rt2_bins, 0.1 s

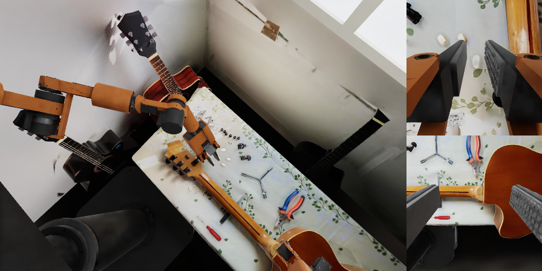R 377 -401 311, 24 2 -97, -1 -100 -2, 72. L 439 -71 56, -2 -49 -87, -100 4 -1, 19. Camera 318 -137 979, 17 17 -97, 70 -71 0

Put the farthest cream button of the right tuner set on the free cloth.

0 128 128 128 128 128 128 2 134 136 125 131 129 140 190
